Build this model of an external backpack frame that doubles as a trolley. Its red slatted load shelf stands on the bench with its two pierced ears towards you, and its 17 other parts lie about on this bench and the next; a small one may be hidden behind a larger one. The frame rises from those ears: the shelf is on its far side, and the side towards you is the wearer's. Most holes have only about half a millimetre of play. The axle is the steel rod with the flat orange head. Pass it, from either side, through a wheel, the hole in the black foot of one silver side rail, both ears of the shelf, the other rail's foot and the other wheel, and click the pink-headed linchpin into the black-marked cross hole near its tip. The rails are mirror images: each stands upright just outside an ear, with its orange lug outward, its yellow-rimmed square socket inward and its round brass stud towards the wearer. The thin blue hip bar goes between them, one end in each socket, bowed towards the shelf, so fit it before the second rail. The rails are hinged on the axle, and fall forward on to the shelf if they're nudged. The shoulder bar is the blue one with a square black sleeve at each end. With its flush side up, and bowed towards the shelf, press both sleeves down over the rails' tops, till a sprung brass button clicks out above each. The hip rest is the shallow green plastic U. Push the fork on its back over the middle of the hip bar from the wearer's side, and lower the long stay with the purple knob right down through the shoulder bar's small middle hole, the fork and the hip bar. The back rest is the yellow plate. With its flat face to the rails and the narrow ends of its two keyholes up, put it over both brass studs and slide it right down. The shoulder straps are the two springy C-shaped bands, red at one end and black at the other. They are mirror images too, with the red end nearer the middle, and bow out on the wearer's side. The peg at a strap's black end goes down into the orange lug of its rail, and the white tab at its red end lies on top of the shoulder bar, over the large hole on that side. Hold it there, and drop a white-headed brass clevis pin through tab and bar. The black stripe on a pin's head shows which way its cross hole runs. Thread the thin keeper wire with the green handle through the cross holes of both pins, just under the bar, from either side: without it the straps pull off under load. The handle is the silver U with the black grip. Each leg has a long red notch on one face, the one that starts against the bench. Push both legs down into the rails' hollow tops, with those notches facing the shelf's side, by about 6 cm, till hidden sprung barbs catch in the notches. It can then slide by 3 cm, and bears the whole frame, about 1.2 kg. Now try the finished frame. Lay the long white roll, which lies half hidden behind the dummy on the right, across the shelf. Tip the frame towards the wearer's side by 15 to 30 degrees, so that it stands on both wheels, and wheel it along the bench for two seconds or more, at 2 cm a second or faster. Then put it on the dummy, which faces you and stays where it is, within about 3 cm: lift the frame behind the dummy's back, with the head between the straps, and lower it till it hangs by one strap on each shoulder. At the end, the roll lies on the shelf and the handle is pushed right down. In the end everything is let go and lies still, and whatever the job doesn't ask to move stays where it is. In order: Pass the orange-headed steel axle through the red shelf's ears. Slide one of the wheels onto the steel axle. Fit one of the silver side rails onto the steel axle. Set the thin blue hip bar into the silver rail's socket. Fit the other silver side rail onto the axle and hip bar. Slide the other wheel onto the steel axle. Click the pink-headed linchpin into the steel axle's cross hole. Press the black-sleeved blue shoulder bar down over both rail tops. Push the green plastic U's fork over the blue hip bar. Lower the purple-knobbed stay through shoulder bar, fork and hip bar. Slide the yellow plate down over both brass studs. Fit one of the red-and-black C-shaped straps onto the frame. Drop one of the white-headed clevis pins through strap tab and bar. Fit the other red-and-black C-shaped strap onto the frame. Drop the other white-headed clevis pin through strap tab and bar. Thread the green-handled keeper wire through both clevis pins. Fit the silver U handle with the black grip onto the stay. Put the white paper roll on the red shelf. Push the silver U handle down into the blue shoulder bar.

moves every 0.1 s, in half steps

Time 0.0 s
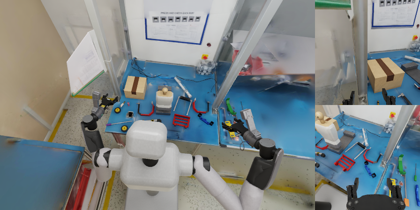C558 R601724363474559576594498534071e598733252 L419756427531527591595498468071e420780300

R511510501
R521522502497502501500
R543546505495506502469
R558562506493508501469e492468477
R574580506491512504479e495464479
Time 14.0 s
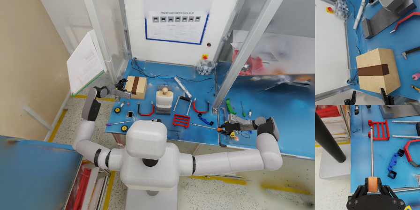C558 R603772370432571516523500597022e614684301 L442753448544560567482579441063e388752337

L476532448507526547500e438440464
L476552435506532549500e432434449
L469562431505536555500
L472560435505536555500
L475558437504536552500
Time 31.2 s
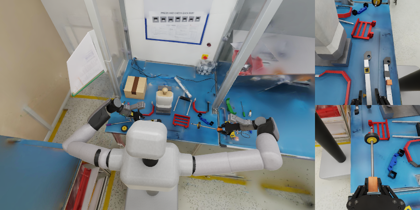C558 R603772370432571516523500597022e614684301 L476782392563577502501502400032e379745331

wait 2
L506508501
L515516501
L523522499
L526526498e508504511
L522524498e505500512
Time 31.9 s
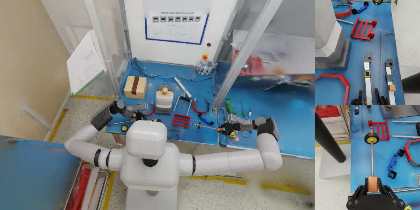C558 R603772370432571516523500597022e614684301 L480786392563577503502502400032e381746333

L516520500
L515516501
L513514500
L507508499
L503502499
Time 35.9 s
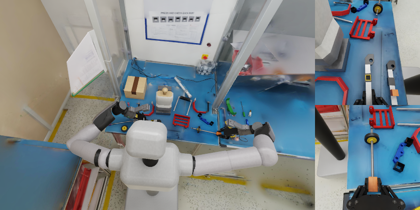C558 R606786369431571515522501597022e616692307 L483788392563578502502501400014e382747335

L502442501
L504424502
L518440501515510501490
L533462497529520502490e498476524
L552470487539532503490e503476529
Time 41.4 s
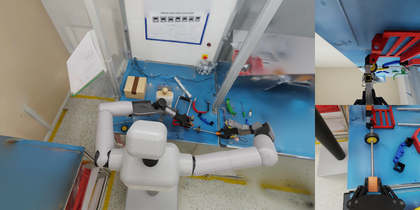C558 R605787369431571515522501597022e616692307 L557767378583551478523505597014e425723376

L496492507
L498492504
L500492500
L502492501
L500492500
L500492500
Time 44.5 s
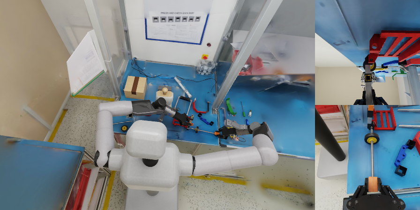C558 R603787369431571515522501598022e616691307 L556766379584550478523505597014e425722376

hold
hold
hold
hold
R502498501
R504498502
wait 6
R492500502
R486500504
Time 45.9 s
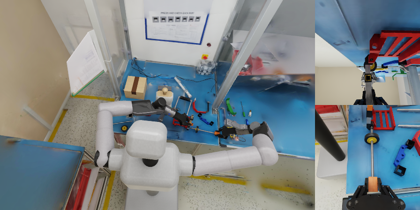C558 R602787370431571515522501597022e616691307 L556766379583550478523505597014e425722376

R482500504
R482500504
R482498504
R482498504
R482498504e502502488
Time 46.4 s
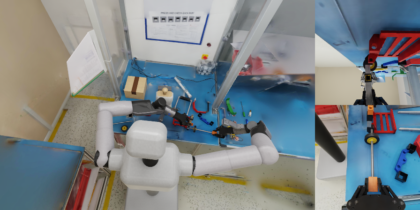C558 R598787371432571515522501597022e615689308 L556766379583551478522505597014e425722376

R482500504e503506486
R481498506
R484498505
R484500505
R485500503
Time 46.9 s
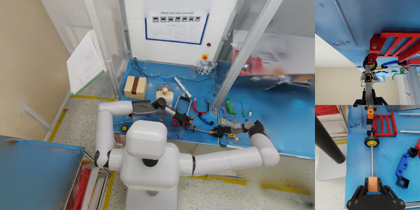C558 R594787372431571515522501597022e615690306 L556766379583550478522505597014e425722376

R489498503
R495498502e503504490
Re503506490
hold
hold
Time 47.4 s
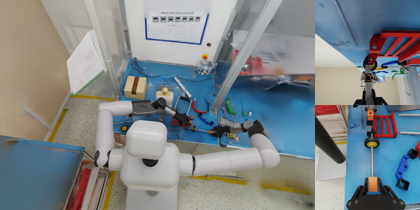C558 R594787372432571515522501598022e616690305 L556766379583550478522505597014e425722376

hold
L499498497503500499490
L498498495505500498490
L495496493508502498490
L495496493508502498490
L497496496505502498490
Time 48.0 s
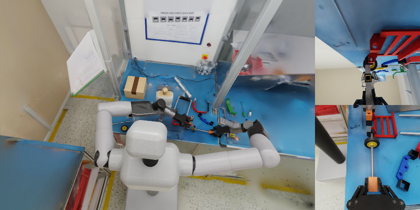C558 R593787372431571515522501598022e616690305 L556766378584551480523500597014e424722375

L499496497
hold
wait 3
L501498498501500498514
L501498498500500500510
L500498500500500500508
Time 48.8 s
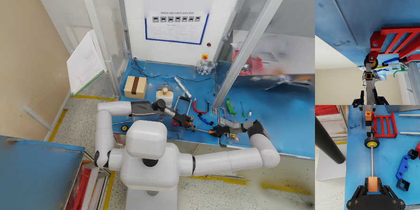C558 R593787372431571515522501597022e616690305 L556765377584550480524499597023e423722375

L498502504
L500504504
L500504504
L498504504
L498504504
L501504503
L500504504
L500504504
L500504504
L498504504
L499504502
hold
hold
L499504502
L499504502
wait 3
L492496502
L484490505
L473484508
L470478509
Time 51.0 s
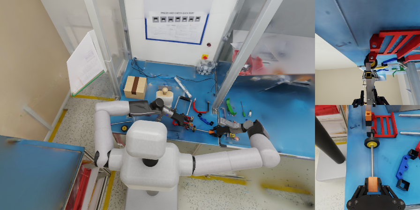C558 R593787372431571515522501598022e616690305 L552764378584550480524499597023e420721375

L467476510
L467476510
L474490511487488500500
L481502510473474499500
L484514505462468500500
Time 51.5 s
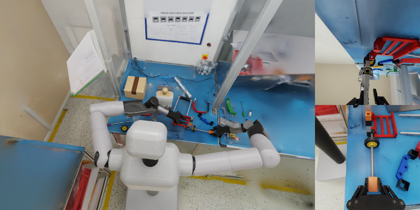C558 R593787372431571515522501598022e616690305 L546761381586549483515508599023e413720373

L487516502455464499500
L491518504454462500500
L493518501454464500500
L493518501454466500500
L492518502454464500500
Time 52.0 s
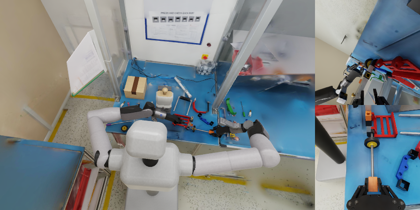C558 R593787372431571515522501598022e616690305 L544766382590544494483548586023e408731368

L492518502453464502500
L492516502453464502500
L491514504453466502500
L490514501453466502500
L491514504452466504500e494532481
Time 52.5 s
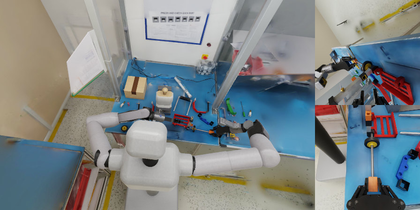C558 R593787372431571515522501598022e616690305 L541771383588547504456578544023e405739363

L489512503452468504500
L491510504452468504500
L489512503451468506500
L488510505453468507500
L488510505453470507500
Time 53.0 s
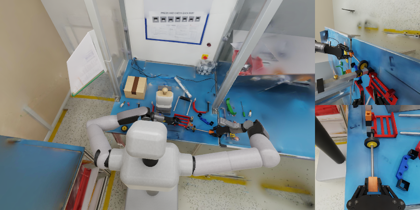C558 R593787372431571515522501598022e616690305 L538774384584554507446584497023e404744360

L487508502451470507500
L486508504451470507500
L485506506451472506500
L485506506449472506500
L483506507449472506500
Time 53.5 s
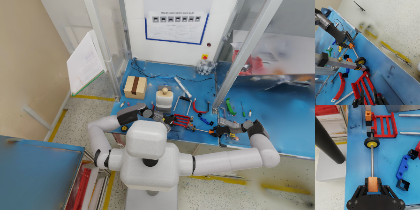C558 R593787372431571515522501598022e616690305 L534777384578563500449563442023e406747359

L483506507451472507500
L482508508450472509500
L483506507449474506500
L481504506449474506500
L478506506449474506500
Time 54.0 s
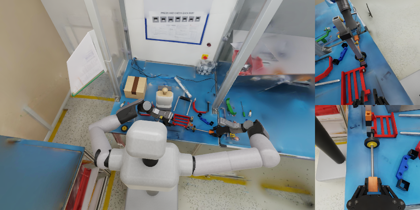C558 R593787372431571515522501598022e616690305 L529779385574566487464524410023e407750358

L483502507454476505500
L485504508459478505500
L495518504478488502500
L503532504495496502500
L508534498
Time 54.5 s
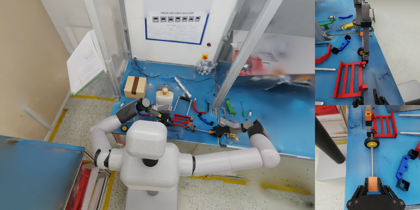C558 R593787372431571515522501598022e616690305 L527783385574564482474502403023e408753356

L508528498
L510520499
L510516499
L507508499
L502504501
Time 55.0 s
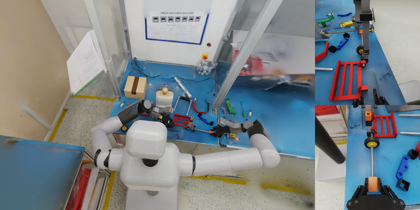C558 R593787372431571515522501598022e615690305 L529787385574565481474502403023e410754356

hold
hold
R490500501
R479500505
R469500506
R464500508
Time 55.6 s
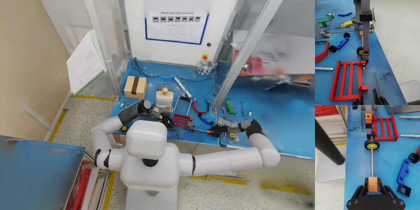C558 R589787373431571515523501597022e615689305 L529787385574565481474502403023e410754356

R460500506e503506486
R460500506e505510482
R462498507
R467498507
R475498505
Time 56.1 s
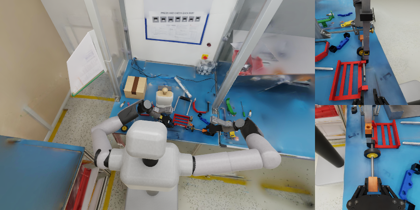C558 R581787375432571515523501597022e616690304 L529787385574565482474502403023e410754356

R478500504e505512487
R480500503e506516485
R480498503
R485498503
R485500503
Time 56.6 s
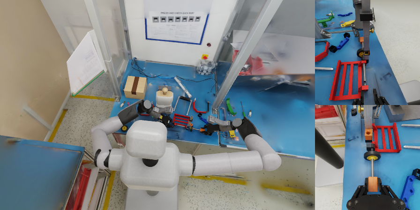C558 R577787376432571515522501597022e616692302 L529787385574565482474502403023e410754356

R488500501
R494500499e502508492
Re502508492
hold
hold
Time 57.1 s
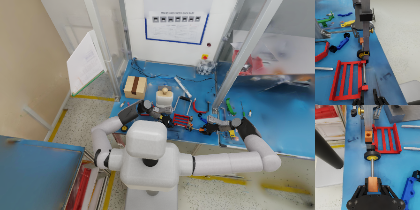C558 R577787376432571515522501597022e617693301 L529787385574565482474502403023e410754356

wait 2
R487500502
R477500506
R464500508
R459500509
R459500508
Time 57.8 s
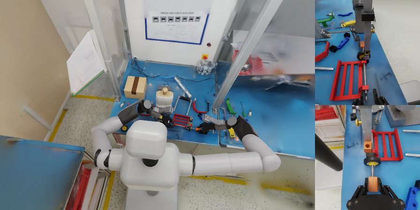C558 R569787377432571515522501597022e617694301 L529787385574565482475502403023e410754356

R462500507
R469500506e506520494
R474500506e506522494
R485500503
R493500501
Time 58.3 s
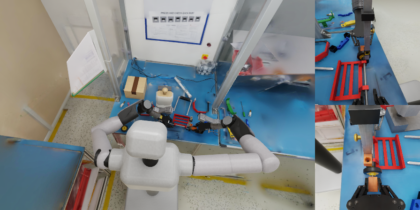C558 R564787379432571515522501597022e618698301 L529787385574565482475502403023e410754356

hold
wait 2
R500500500502500501514 L495488502
R500500500502500501510 L487478502
R510492499500500500508 L478464506
R520486497 L472456510
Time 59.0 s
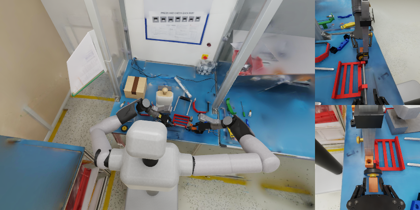C558 R563786378430570515522500598031e617696301 L526782385574564481474501403023e408753356

R530478496 L474460511
R537472495 L479468509
R537474495 L487482507
R533480497 L494492506
R522490498e499498488
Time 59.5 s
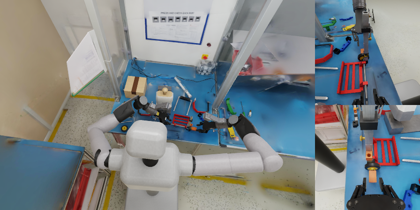C558 R569780377431570515522501598031e616689300 L523777386574564481474502403023e405750356

R512498499e501506489
R505500503
R504502500
R504502500
R504502500
R505502498
R507502499
R504502500
R504502500
R504502500
R504502500
R504502500
R510502507e502504501
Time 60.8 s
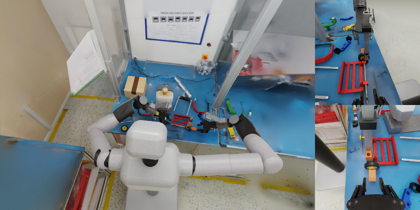C558 R570779377431571515522500598031e616691299 L523777386574565482474502403023e405750357

R520500527504504497500e506520501
R535498553508510498500e510542499
R555492575513516498500e514564496
R578488587512524499500e513580493
R601486586512534504500e510592490
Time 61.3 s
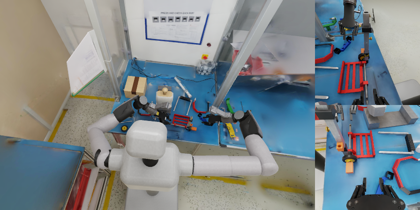C558 R584777393436570530535492594031e618704298 L523777386574565482474502403023e405750357

R627492571510544507500e504598480
R646502545505552512500e497598471
R653506519503556515500e490592467
R653522487498554517500e485582465
R634532466495548518500e483568468
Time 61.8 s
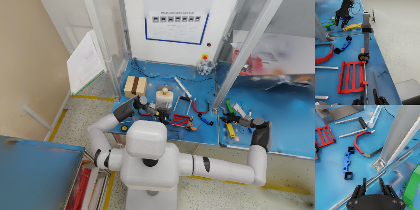C558 R620779399448564557572496570031e617725292 L523777386574565482474502403023e405750357

R604528463498540517500e485550474
R564520471498524512500e490530481
R525512484497510505500e495512493
R506502497
hold
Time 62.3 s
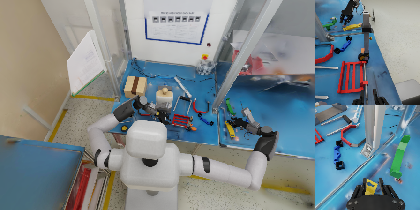C558 R631782395453561563581502558031e615732288 L523777386574565482474502403023e405750357

hold
hold
R515502497500506500500
R528500495502512501500
R557498487506524501500
R580498482508532502500e492506473
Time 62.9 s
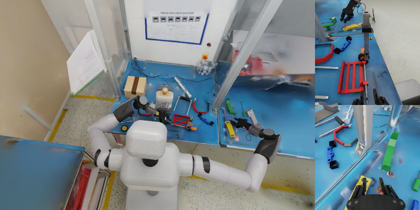C558 R639781394461559571588501548031e614734285 L523777386574565482474502403023e405750357

R605500470510544503500e489510465
R620502463510550503500
R604514459509546505500
R586524462508540502500
R558522472506528501500
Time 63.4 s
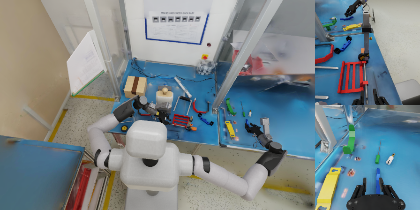C558 R664783386489552585599500513031e610739278 L523777386574565482474502403023e405750357

R538518480504518502500
R519508490502508501500
R506502497
hold
hold
R501504512
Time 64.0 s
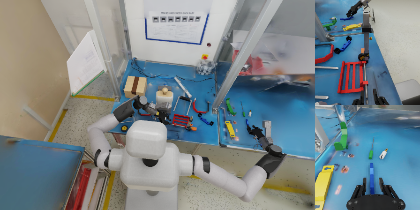C558 R667785384494551586600500507031e609741277 L523777386574565482474502403023e405750357

R498510520
R496516528
R496518532
R497516530
R499512527
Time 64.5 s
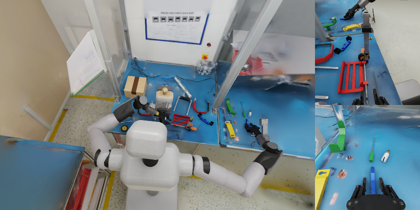C558 R666789391494551586600500507031e610742282 L523777386574565482474502403023e405750357

R500508521
R500506516
R501502510
R502500505
R502498501500500500469
